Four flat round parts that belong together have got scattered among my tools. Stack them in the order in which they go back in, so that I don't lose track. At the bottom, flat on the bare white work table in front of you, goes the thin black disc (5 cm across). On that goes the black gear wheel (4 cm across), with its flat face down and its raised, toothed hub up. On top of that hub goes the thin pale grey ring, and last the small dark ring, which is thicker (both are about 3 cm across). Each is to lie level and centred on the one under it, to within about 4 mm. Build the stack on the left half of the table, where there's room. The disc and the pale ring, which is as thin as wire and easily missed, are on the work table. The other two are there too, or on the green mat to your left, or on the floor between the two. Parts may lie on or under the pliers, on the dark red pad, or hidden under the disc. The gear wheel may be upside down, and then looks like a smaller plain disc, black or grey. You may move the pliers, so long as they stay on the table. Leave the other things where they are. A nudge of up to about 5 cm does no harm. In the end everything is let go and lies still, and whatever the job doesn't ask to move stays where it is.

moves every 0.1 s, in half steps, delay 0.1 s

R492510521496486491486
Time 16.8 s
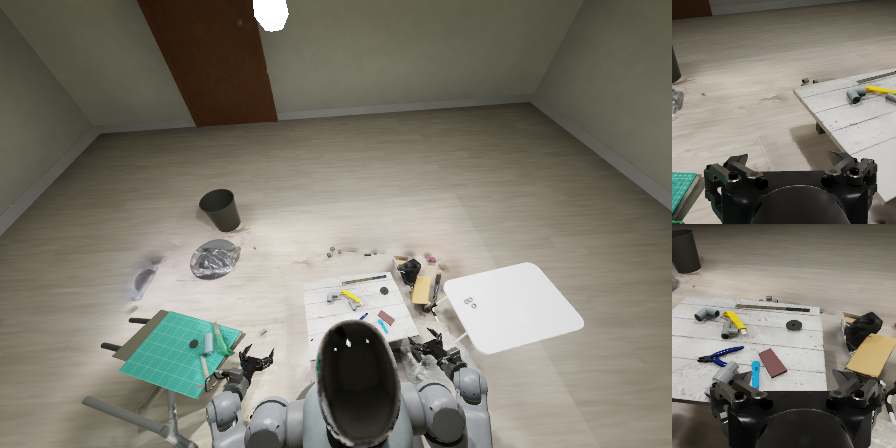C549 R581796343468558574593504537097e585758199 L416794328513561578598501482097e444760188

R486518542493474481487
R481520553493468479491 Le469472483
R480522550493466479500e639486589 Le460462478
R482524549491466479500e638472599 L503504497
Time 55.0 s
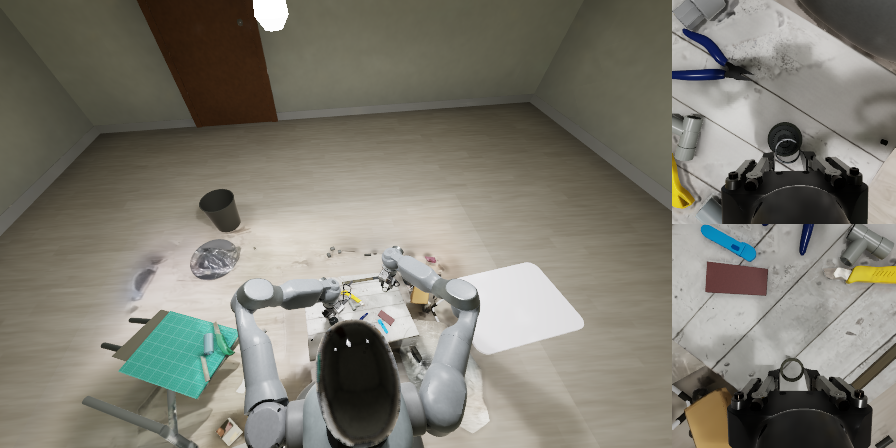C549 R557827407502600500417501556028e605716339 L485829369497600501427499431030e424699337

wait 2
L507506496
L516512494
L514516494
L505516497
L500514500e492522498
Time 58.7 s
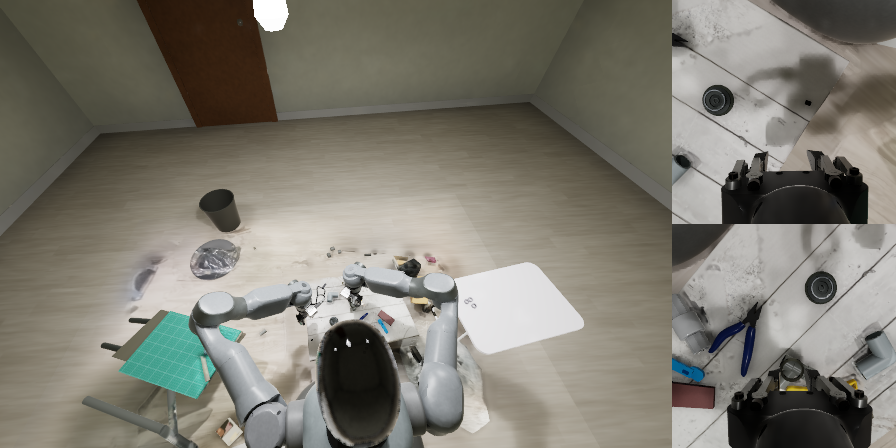C549 R511822383502600501417501556028e588714347 L455820362498600501427499432048e397692321

R456504473e466494511 L473498494
R445506468e457496513 L467498493
R439506466 L461498491
R456504473500496500490 L475498493
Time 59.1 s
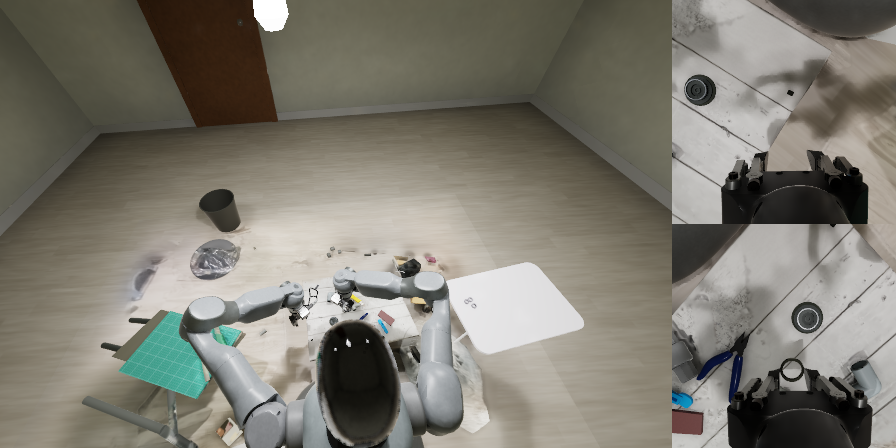C549 R500822377501600501417501555028e581714349 L448820360498600501427499432048e393691316

R469514479 L483498495
R473520484 L484500498
R475522485 L484500498
R480518488 L488498499
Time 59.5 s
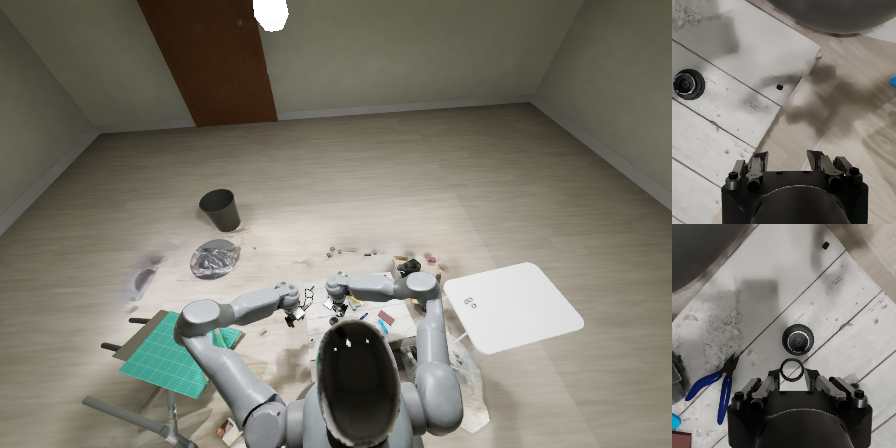C549 R493825373501600500416501554028e575716350 L444820359498600501427499432048e390691313

R486516492 L490498499
R489512495 L492498498
R491510495 L494500498
R493510496 L496500499
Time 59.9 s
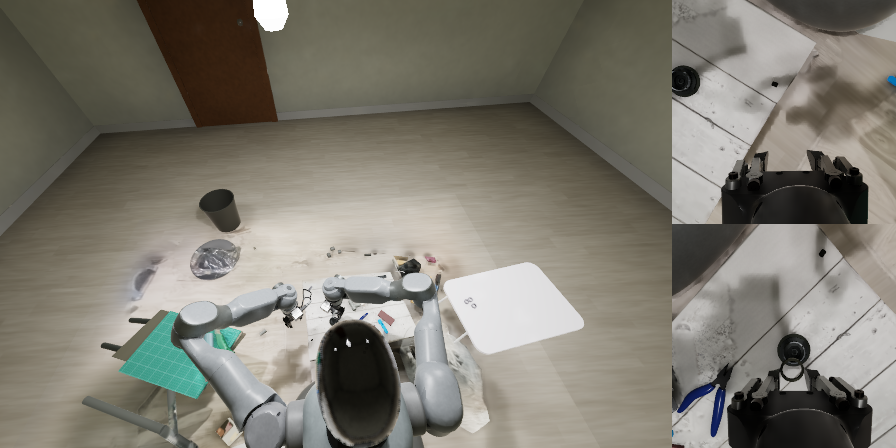C549 R491827371501600500416501554028e572718350 L442820359498600501427499431048e389691312

R493510494 L494498500
R493510496 L494498500
R493510496 L494498500
R497506497 L496500499
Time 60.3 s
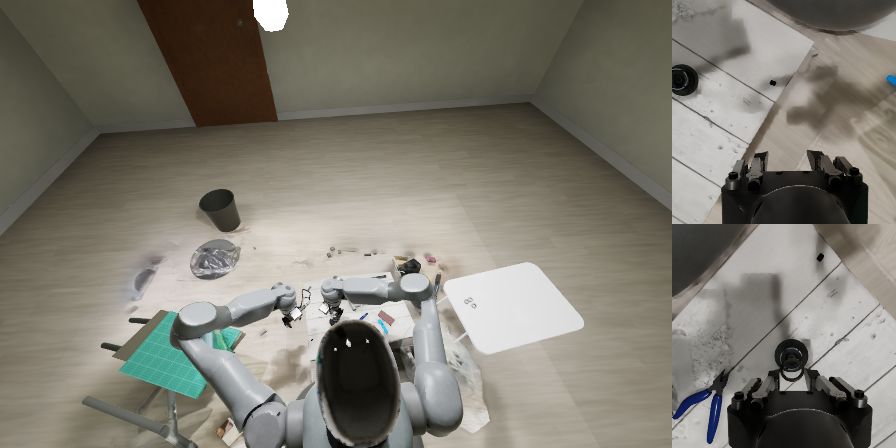C549 R489829370501600500416501554028e571719351 L441820359498600501427499432048e388691311

hold
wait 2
R497508495
R495514488
R496518491
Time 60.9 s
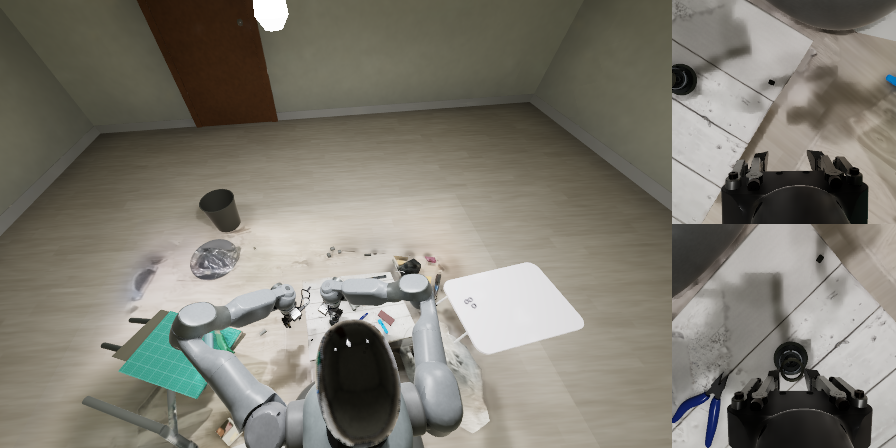C549 R488829370501600501416501554028e570720350 L440820358498600501427499432048e388691311

R499516496
R500514500
R500512500
R500508500
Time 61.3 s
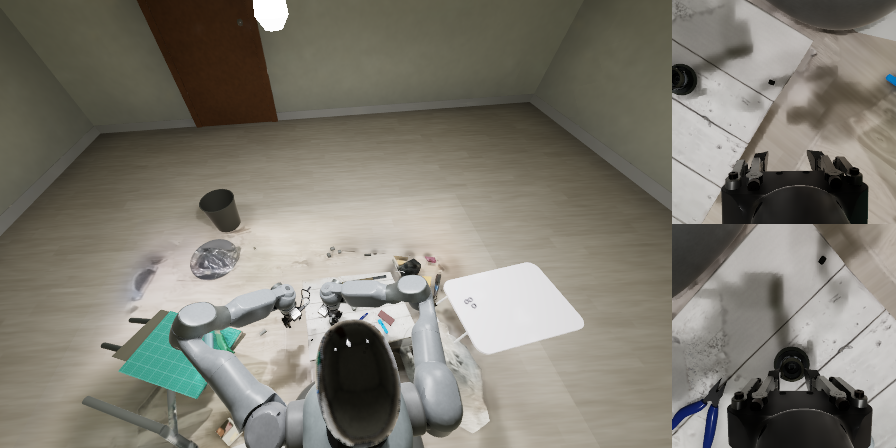C549 R488833369501600500416501554028e569722350 L440820358498600501427499432048e388691311

R500504500
R500502500500498500518
R500502500498498499518
R500502500498500499513
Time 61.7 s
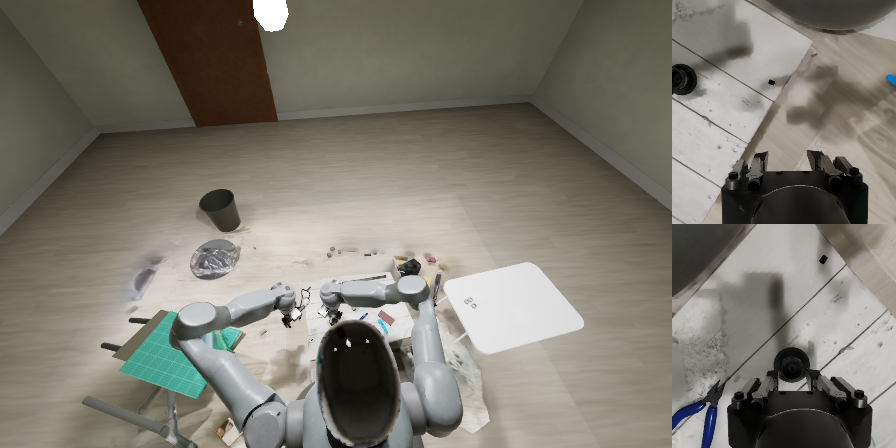C549 R488834369501600500416501553036e569722350 L440820358498600501427499432048e388691311

hold
hold
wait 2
R500484500
R500468500
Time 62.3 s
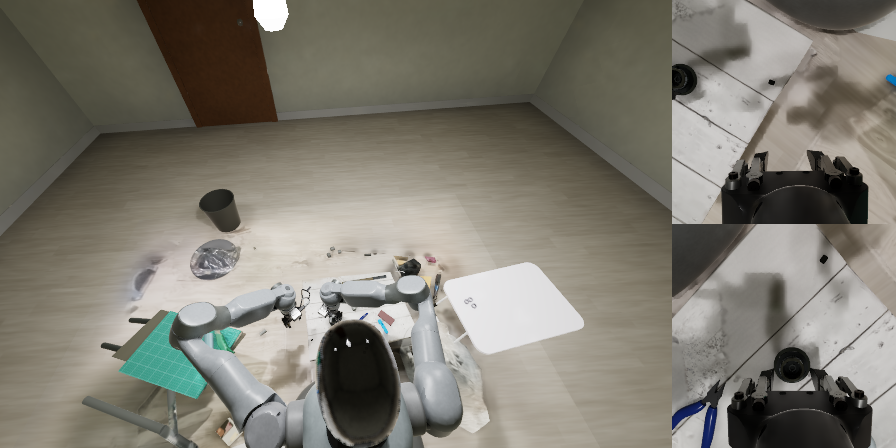C549 R488834369502600500416501554044e569722350 L440820358498600501427499432048e388691311

R499448504
R499440502
R499436504
R499436502
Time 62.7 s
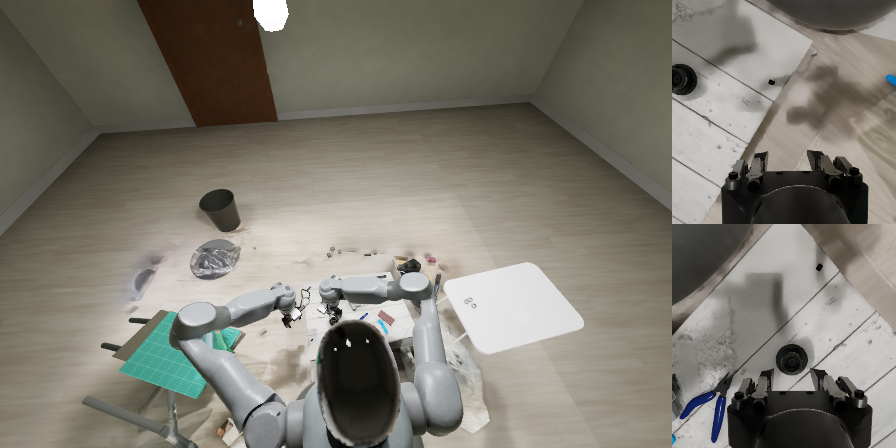C549 R488824368502600499416502554044e570717351 L440820358498600501427499432048e388691311

R501462504
R501488502
hold
hold
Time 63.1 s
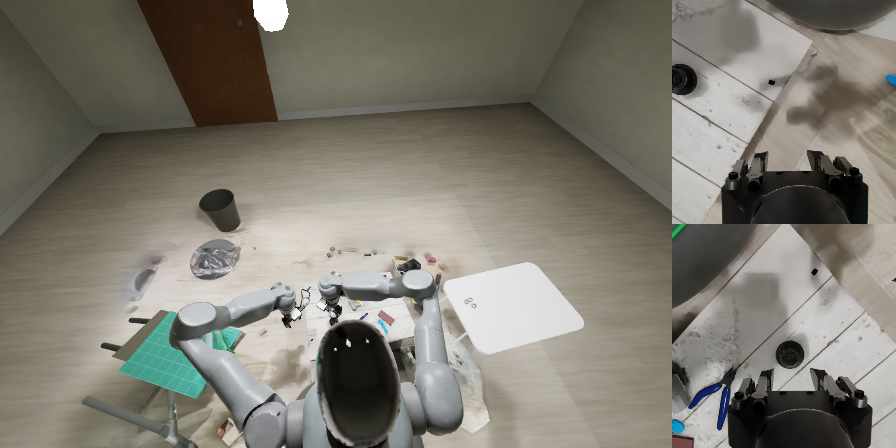C549 R487817369501600500416501554044e571713351 L440820358498600501427499432048e388691311

hold
hold
hold
hold
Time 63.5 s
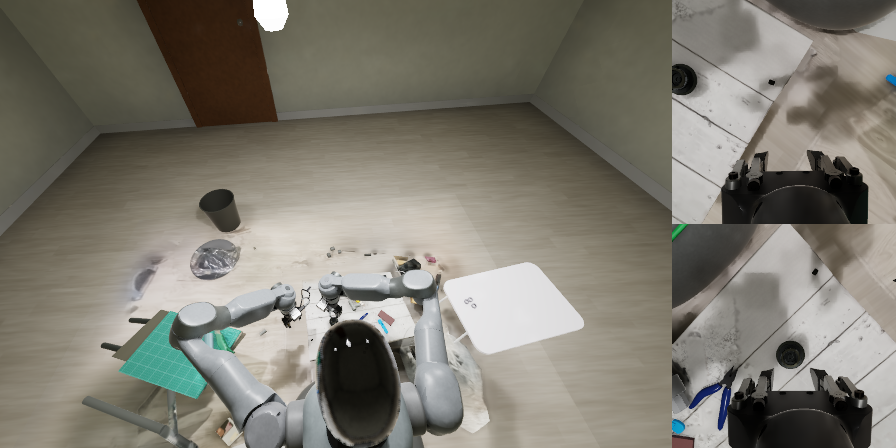C549 R488817369502600500416502554044e572713351 L440820358498600501427499432048e388691311

hold
hold
hold
hold
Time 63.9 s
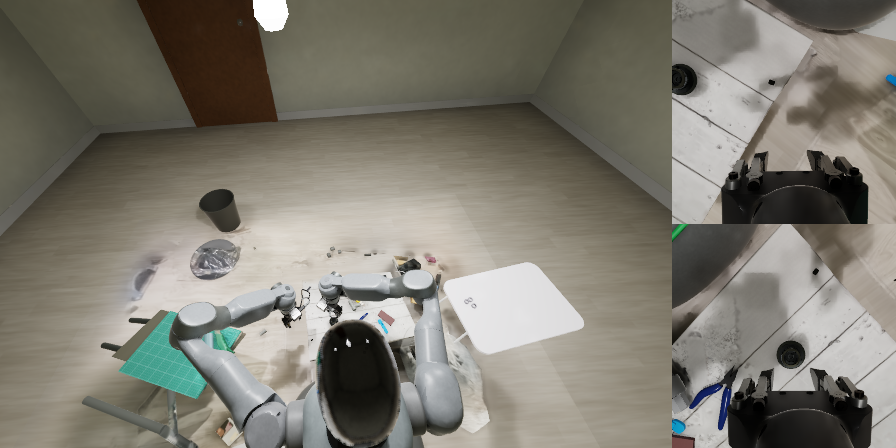C549 R488817369502600500416502554044e572713351 L440820358498600501427499432048e388691311

hold
hold
hold
hold
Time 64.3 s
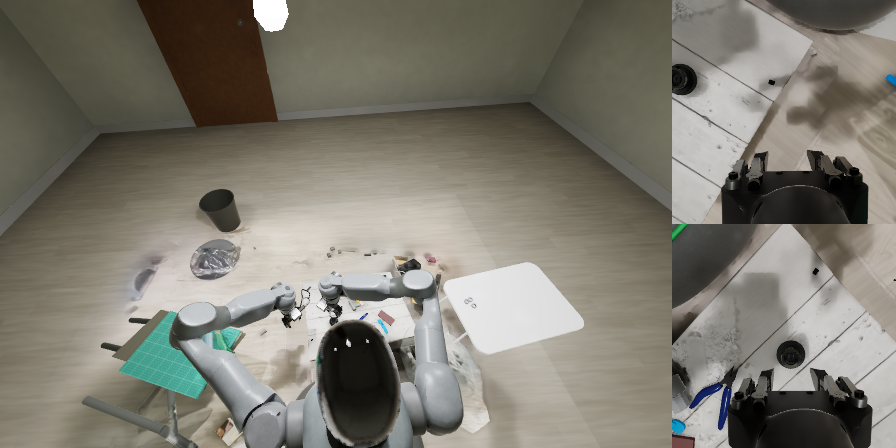C549 R488817369502600500416502554044e572713351 L440820358498600501427499432048e388691311

done
